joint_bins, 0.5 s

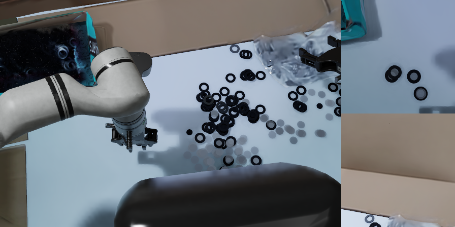R joints 0 122 -58 -95 -128 -66 130, 425 -318 142, 77 24 -60, 28 -96 -2, 63. L joints -65 -97 142 81 112 79 -243, 292 86 82, 0 0 -100, -17 -98 0, 25. Camera 45 51 928, 34 -5 -94, -15 -99 0

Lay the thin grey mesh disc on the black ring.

done
